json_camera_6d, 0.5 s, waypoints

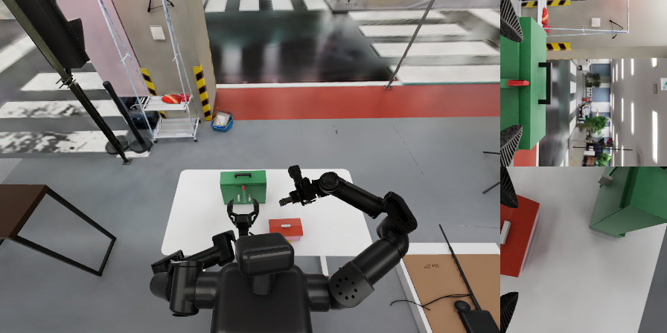R 211 179 1123, -8 33 94, 95 -25 17, 95. L -36 148 1130, -3 -79 61, 100 -4 0, 95. Camera 1263, -2 -62 -79
{"right": {"position": [0.211, 0.179, 1.123], "rotation": [-0.288, -0.910, 0.298, 0.954, -0.246, 0.170], "gripper": 0.095}, "left": {"position": [-0.036, 0.148, 1.130], "rotation": [-0.024, -0.613, -0.789, 0.999, -0.039, 0.000], "gripper": 0.095}}

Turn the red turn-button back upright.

{"done": true}
